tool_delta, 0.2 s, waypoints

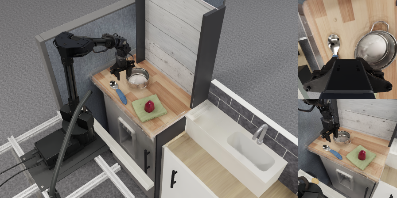R -100 860 913, 0 100 0, 90 0 44, 38. Camera 929, 0 74 68, 100 0 0

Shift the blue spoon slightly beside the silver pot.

R477486497498501499502
